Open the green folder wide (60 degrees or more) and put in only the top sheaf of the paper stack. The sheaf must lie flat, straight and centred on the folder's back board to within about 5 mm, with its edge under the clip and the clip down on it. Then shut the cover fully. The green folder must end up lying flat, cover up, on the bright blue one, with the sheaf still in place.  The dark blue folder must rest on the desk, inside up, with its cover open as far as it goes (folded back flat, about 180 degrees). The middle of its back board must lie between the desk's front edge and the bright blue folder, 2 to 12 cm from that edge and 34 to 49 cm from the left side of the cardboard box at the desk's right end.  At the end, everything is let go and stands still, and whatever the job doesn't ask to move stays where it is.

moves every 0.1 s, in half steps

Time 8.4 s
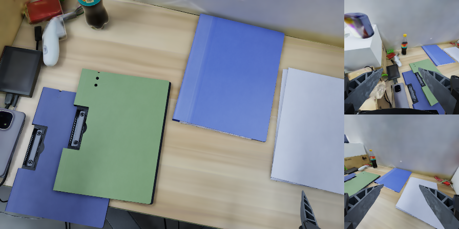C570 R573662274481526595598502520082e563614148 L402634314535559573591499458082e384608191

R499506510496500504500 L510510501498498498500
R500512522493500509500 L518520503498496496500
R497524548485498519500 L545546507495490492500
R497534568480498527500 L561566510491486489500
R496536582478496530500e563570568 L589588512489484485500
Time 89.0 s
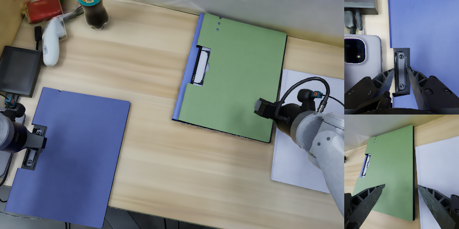C570 R561703328478580555591537482075e597636218 L418713303507599509598495483031e381610238

L500500498
hold
hold
R504488500 L502490498
R506476498 L502478498
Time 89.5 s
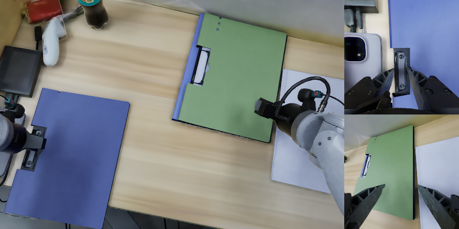C570 R561702327478580555591537482075e597635217 L418713302507599509599495484031e381610238

R507468485500500504500 L504464504
R506468474498500506500 L505454508
R503484450499498512500 L507450510
R497498434499498516500 L507450508
R499510422497498516500 L530462500
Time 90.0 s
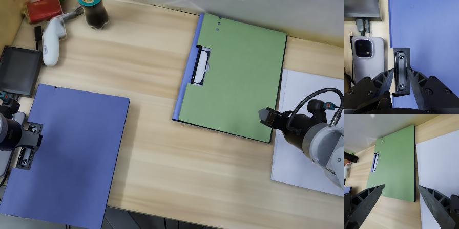C570 R560696318468577555587547483075e603629209 L419703302506599508599495484031e379606237

R497508422497498518500 L551476490502502500490
R497508422497498518500 L579488482502504500490
R496510420497498516500e519454451 L591492480
R496510420497498516500e515454455 L599494475502504498490
R494510418497498518500 L595494475502506498490
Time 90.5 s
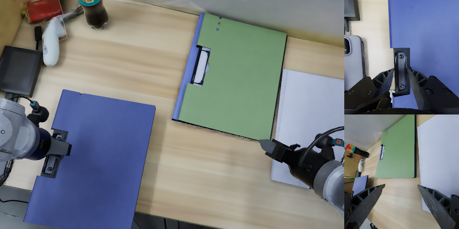C570 R558696300455570555577561485075e608617197 L437701296504600509598497482031e382611239

R494512418497498518500 L597496475
R494512418495496516500 L597496475502504500490
R494510420495496518500 L597494475
R494508420497498518500 L598494473e537544536
R496512420497500518500 L597494475500504498490
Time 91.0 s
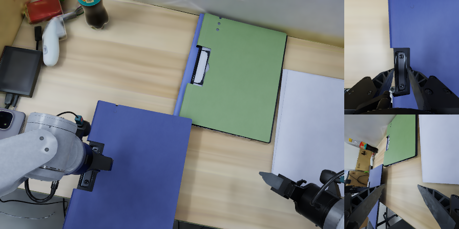C570 R556697282442561553566574487075e610607191 L458701289503600509598499481031e390622246

R494514418495498516500e492484465 L595494475500506500490
R497512422495498516500 L597494475
R497508424497500518500 L598494473502504498490
R500508442497500514500 L594496473
R501508462497500508500 L591500476502504498490e559522548
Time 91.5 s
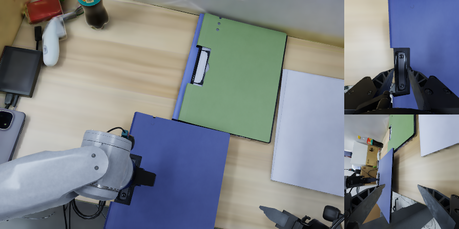C570 R554698266432553551555582487075e608604184 L480701282502600509598500479031e403634253

R503504484 L577510481e555512548
R502502494 L567516489
L560524492
L557528490
L543524491e536496532
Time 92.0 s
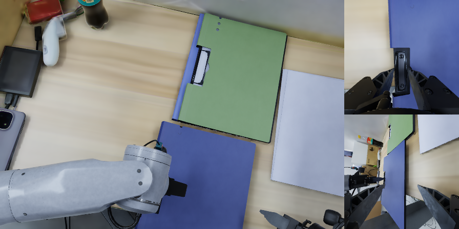C570 R554698264432553550554583487075e608604184 L495707278502600509597500478031e415638260

L534516494e525484538
L513504507
L506498506
L504496504
L504496504
L504496504
L502498504
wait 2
R496504500 L502504502
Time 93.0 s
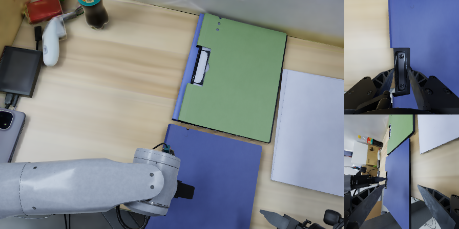C570 R554698264432553551554583487075e608604184 L498709278503599510597500477031e418636264

R492508503 L500510502
R490512503 L500518502
R488512505 L498524498e503482520
R488512505 L498520496e504478526
R488512507 L494512504
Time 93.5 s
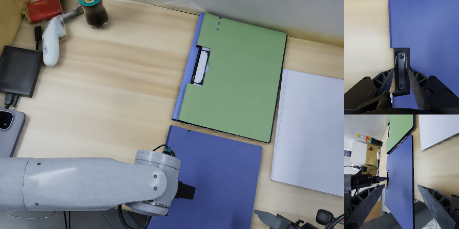C570 R551701265432553550554583487075e607607184 L498712278504599510597499478031e419634267

R488510507 L494512502
R488510505 L496510500
R494506502 L496508498e503488512
L496506498e501488512
L494504500
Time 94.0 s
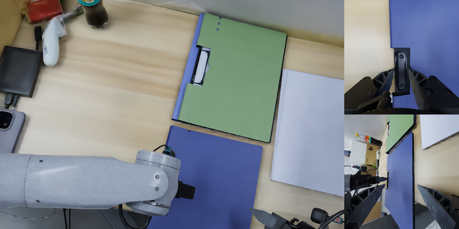C570 R550702265432553551554583487075e606609184 L498713278504599510597499478030e419633269

L494504498
L494504498
L496502498
L496502498
L496502498
R496504502 L496502498
R494508502 L496502498
R494506504 L496502498
R494506504 L496502498
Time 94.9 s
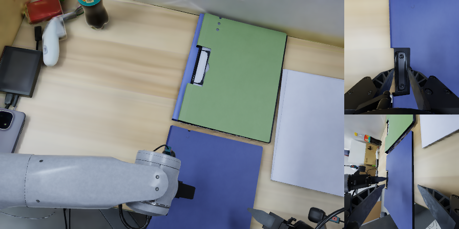C570 R549704266432553550555583487075e606611184 L498713278503599510597499477030e419633269

R492506505 L496502498
R494504504 L496502498
R496502504 L496502498
R498502502 L496502498
R496504500 L496502498
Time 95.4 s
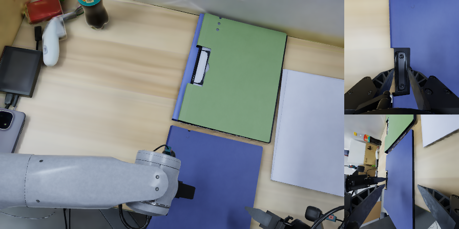C570 R548705266432553551555583487075e605613184 L498713278503599510597499477030e419633269

R496504500 L496502498
R496502502 L496502498
R496502502 L496502498
R496502500 L496502498
R496504500 L496502498
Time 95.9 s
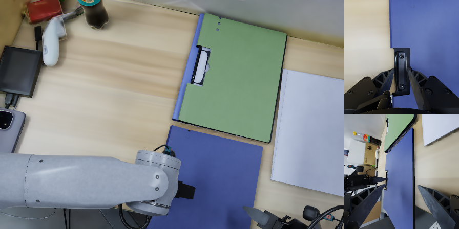C570 R547705267432553551554583487075e605614184 L498713278503599510597499477030e419633269

R498504500 L496502498
R498504500 L496502498
R500500500 L496502498
L496502498
L496502498
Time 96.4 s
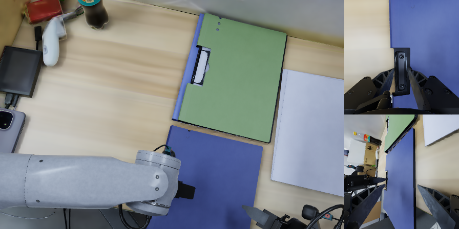C570 R546705267432553551554583487075e605614184 L498713278503599510597499477030e419633269

L496502498
L496502498
R500496500 L496502498
R500490500 L496502498
R496492500 L496502498
R494496502 L496502498
R490498505 L496502498
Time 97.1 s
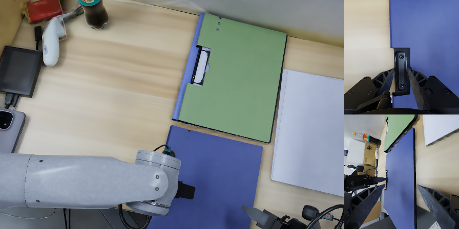C570 R546705267432554550555582486075e605613184 L498713278503599510597499477030e419633269

R486496505 L496502498
R486496505 L496502498
R486496505 L496502498
R486496507 L496502498
R484496507 L496502498
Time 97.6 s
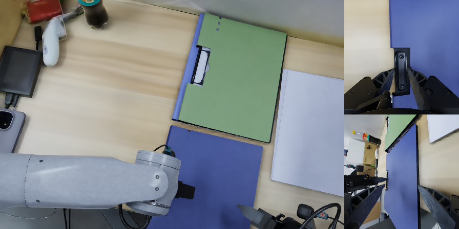C570 R543705267432554550555582486075e604615183 L498713278503599510597499477030e419633269

R488496505 L496502498
R486496505 L496502498
R484494505
R484494505
R484494505
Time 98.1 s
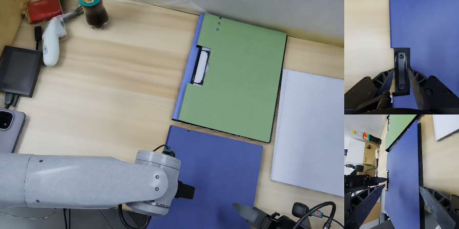C570 R541705268432554550555582486075e604616183 L498713278503599510597499477030e419633269

R484496505
R486496505
R492496505
R496494502
R496496502
R496496502
R498496502
R498496502
hold
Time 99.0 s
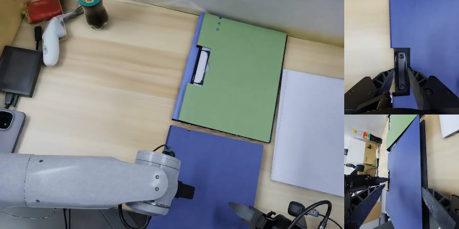C570 R539704269432553550555583487075e603617183 L498713278503599510597499477030e419633269

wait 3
L498502498500500500514
L498502498500500500505
hold
L502502498
hold
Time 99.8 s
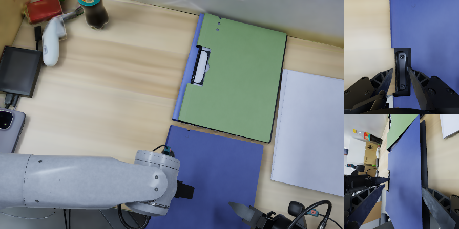C570 R539704269432553551555583487075e603617183 L498713278503599511597499477035e419632269

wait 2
L498502498
L496500498
L496490496
L496478494e497476518
R500488500500496506500 L480452505505498488506e450456505
R498474498499494512500 L459432523514496475506
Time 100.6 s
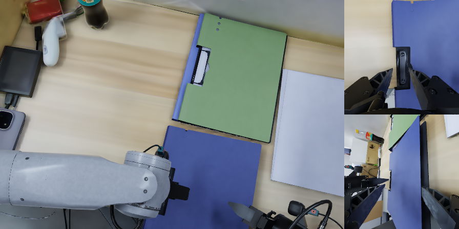C570 R538702269429550550552585488075e604616184 L494708278508599512597495478038e412626267

R496448498495484516500 L425422539521492462518
R492422499491476521500 L409418548527488450515
R480402505489470519500 L393416552528486448522
R472398508489466515500 L393418548529486450514
R457396513491466513500 L419410544517488453515
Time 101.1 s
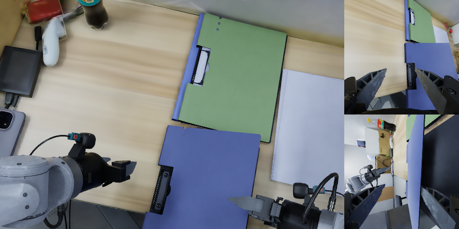C570 R533680269413540527539591489075e610608193 L475687289548580534587456480068e380602241

R449398518493470511500 L444404538507492453509
R431404521499480510500 L487392539495500454505
R421412523503488510500 L510390531485506457500
R407422524503492510500 L526396532487506463500
R402428529505496510500e486556527 L524416526490504471500
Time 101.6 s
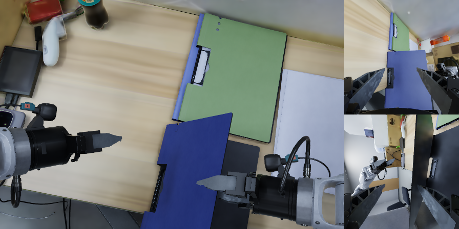C570 R514660274407534515533594491075e610612201 L475663295576560526565425486075e376590229

R392438534507498510500e474576534 L519442517495504480500
R390450534507498510500 L515462513497504486500
R382462536505500512500 L509478507499502492500
R380472536505500510500 L504488506
R392484532503498508500 L504492504
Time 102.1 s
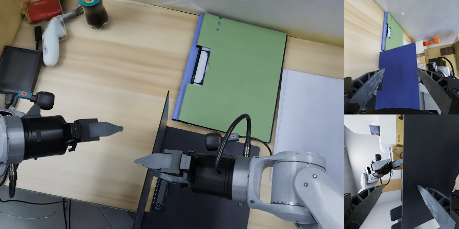C570 R488653281405529515528596493075e599633210 L477657296580555523558420488075e376590229

R406494529 L504492502
R437500520 L504492502
R459498511 L504494502
R492502507 L492504505500500502500
R514502501 L482512505500500506500
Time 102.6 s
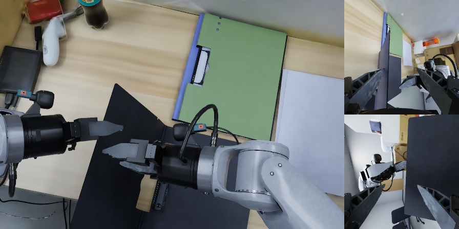C570 R477652285405527515526596494075e591642216 L476657297580555523559420487075e376590229

R546504497 L457534511503500512500
R568504493 L435552515503500518500
R582508492 L423574515504500522500
R588508490 L423586515504500524500
R582510490 L431598513502500524500
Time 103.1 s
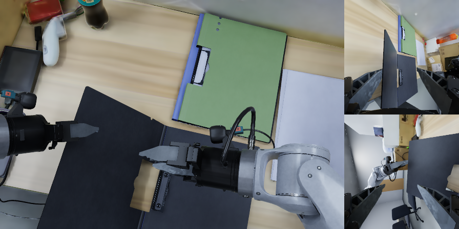C570 R494652283404525515525597494075e600632210 L460673301570567526572432483075e376591229

R576510491 L441602512502500522500
R554512494e535446492 L452600507501500520500
R536512496e526454500 L458596505501500520500
R518510499 L470586502501500518500
R508506501 L478578500501500514500e509542509
